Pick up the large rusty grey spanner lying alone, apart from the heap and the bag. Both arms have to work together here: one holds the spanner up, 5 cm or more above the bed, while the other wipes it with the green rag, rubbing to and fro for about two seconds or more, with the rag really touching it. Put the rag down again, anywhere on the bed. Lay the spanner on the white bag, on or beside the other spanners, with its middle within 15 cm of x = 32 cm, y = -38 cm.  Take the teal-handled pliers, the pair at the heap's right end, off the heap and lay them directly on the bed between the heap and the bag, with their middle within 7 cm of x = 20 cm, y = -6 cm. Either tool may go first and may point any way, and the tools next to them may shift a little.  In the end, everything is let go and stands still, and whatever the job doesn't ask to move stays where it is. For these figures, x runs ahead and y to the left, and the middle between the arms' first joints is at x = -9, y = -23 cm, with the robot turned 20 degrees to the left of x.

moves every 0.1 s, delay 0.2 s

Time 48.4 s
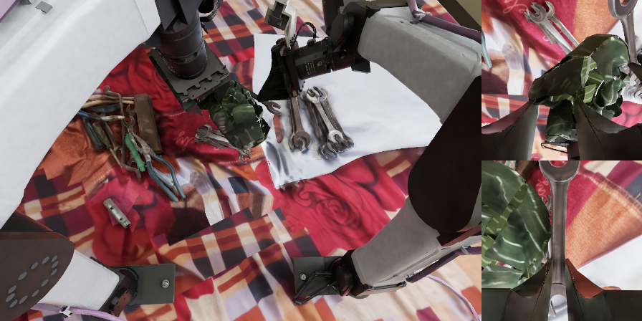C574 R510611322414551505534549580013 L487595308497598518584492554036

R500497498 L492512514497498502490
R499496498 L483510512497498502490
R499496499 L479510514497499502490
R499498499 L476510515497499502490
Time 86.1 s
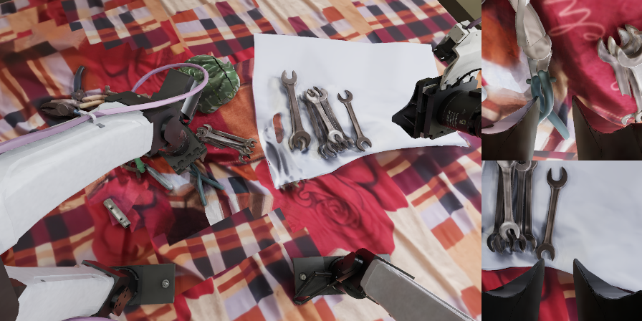C574 R581604307481572567595496532029 L473638292497599515578493563031

L498522484494499503490
L499522485494499502487
L498521482492499503492
L497516483493500503488
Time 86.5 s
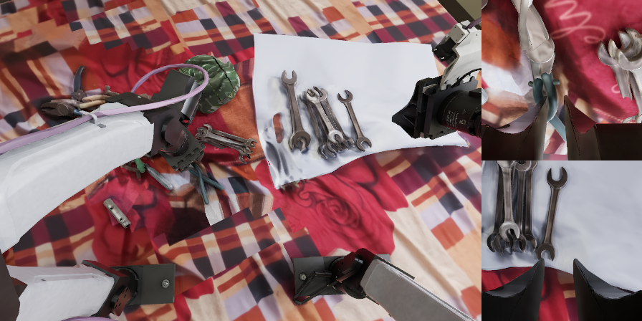C574 R581604307481572567595496532029 L473639292496599516577493563014

L497515484494500502489
L497515484494501503490
L497515484494501503490
L497515484494501503490
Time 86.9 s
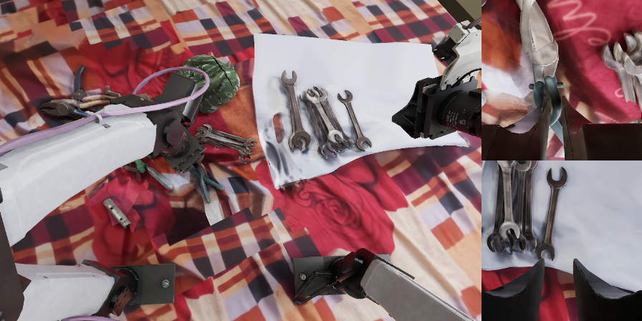C574 R581604307481572567595496532029 L473640292496599515577493564011

L497515484494501502490
L497515484493501502490
L497515484494501502490
L497515484494501503490
L497515484494501503490
L497515484494501503490
L497515484494501502490
L497515484493501502490
L497515484493501502490
L497515484494501503490
L500500500500500500490
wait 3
L500496500
L500492501
L499489503500502500490
L500486507501504500490
L501485512502508500490
L502484517504513500490
L501486520504518500490
L499490519503522502490
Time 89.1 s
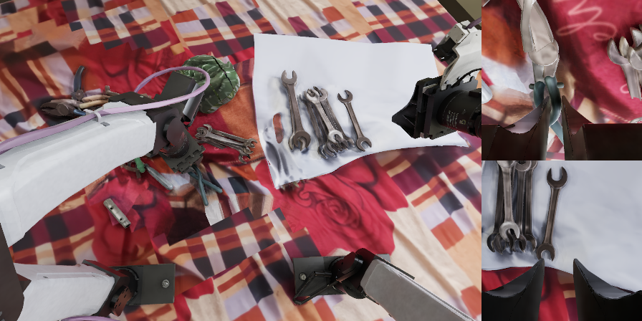C574 R581604307481572567595496532029 L472639291496599513579495561011

L497493518502523502490
L496493517502521502490
L496492517502519502490
L497491517503518501490
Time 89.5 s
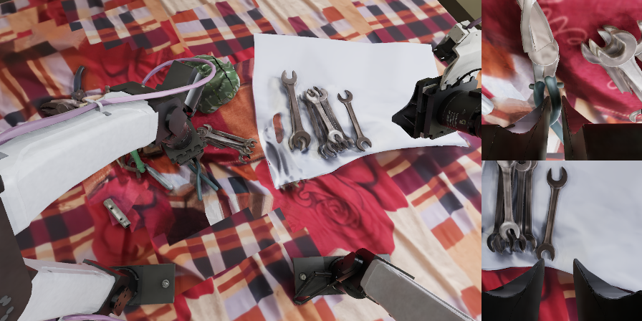C574 R581604307481572567595496532029 L473637295497599515589496545011

L497491517503518501490
L497492517502517501490
L498492515502513501490
L498492512502508500490
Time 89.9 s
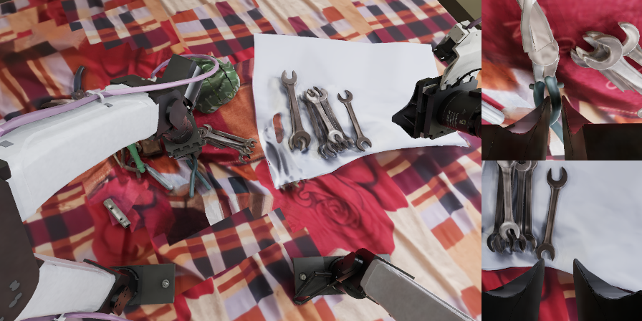C574 R581604307481572567595496532029 L472637297499599516595496530011

L498492509502505500490
L498492509502503500490
L499492509502502500490
L499492509
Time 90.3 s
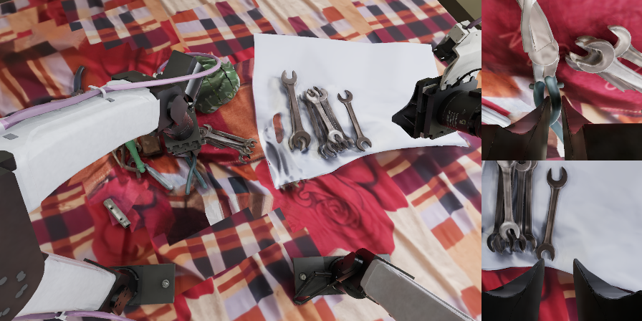C574 R581604307481572567595496532029 L472637298499599516597497523011

L499494508
L499496504
L499498501
hold
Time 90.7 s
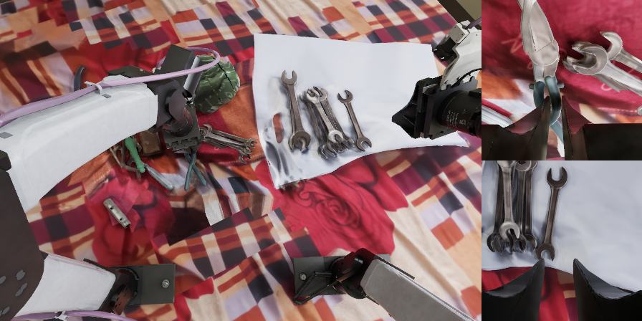C574 R581604307481572567595496532029 L472636300500598517598496521011

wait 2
L500502501
L500505500
L500507500
L499510499
L499513497
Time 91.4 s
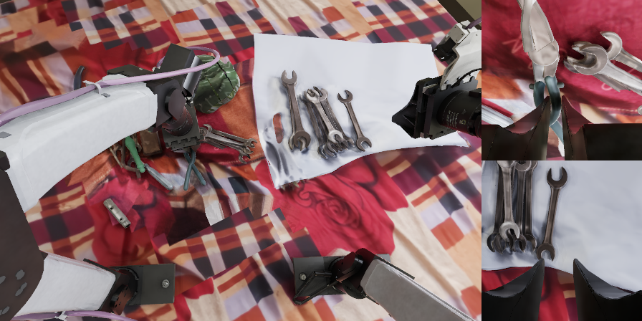C574 R581604307481572567595496532029 L472636301500598518598496521011

L498514495
L497514492
L496512490
L496511489497500501490
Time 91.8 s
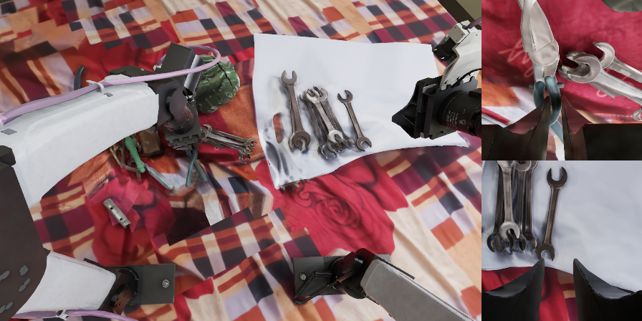C574 R581604307481572567595496532029 L473636303501598520598495521011

L496511489497500501490
L496511489497500501490
L496511490
L497508492
L498505496
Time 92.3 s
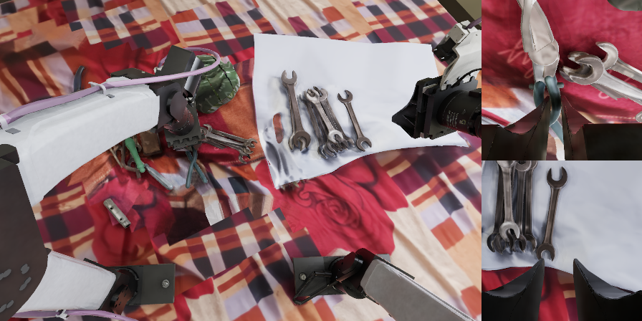C574 R581604307481572567595496532029 L473637302501598520598495521011

L499502498
hold
hold
hold
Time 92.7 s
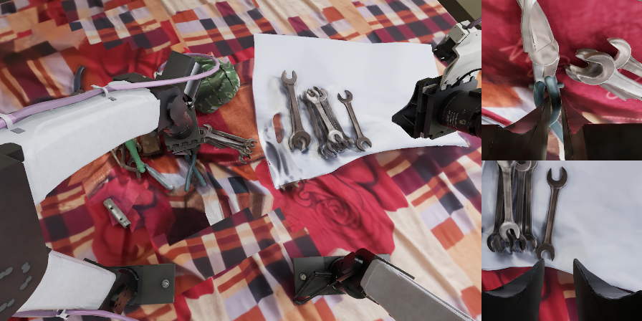C574 R581604307481572567595496532029 L472639300500598518598496521011

hold
L500502501
L500504502
L500504501500500500508
L500503500
L500504500
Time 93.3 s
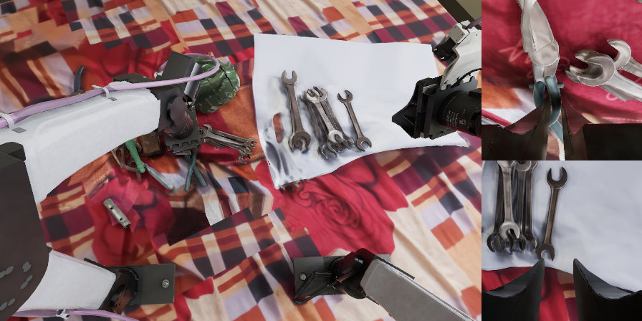C574 R581604307481572567595496532029 L472639300500598518598496521011

L500503500
L500503500
L500503501500500500514
L501503501
L501501499
